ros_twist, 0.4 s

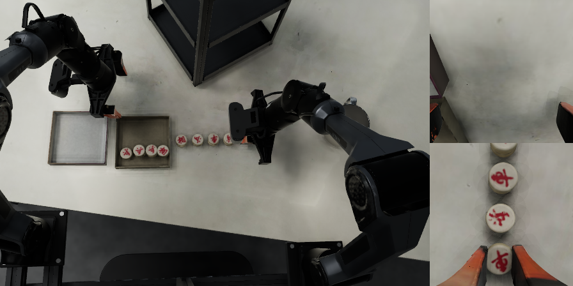R 270 -119 29, -6 30 -95, 98 18 -1, 24. L 331 184 30, 2 -32 -95, 100 5 0, 100. Camera -2 0 858, 28 -6 -96, 11 -99 9

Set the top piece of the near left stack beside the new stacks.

right_twist: {linear: {x: 0.002, y: 0.000, z: -0.027}, angular: {x: 0.00, y: 0.00, z: 0.00}}
right_gripper: {position: 0.012}
left_twist: {linear: {x: 0.000, y: 0.000, z: 0.000}, angular: {x: 0.00, y: 0.00, z: 0.00}}
left_gripper: {position: 0.100}
